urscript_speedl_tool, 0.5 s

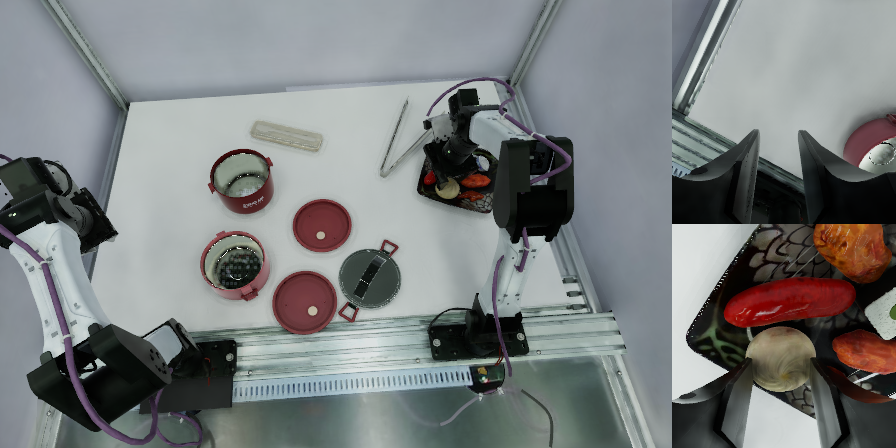R 264 841 556, -9 97 21, 92 0 39, 47. L -472 691 331, -32 85 42, 81 2 59, 33. Camera 888, -2 89 46, 100 2 0

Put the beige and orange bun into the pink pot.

speedl(in_tool([0.022, -0.211, -0.064, 0.09, 0.09, -0.43]), a=5) # right
rq_move(128) # right
speedl(in_tool([0.000, 0.001, 0.000, 0.00, 0.01, 0.00]), a=5) # left
rq_move(159) # left
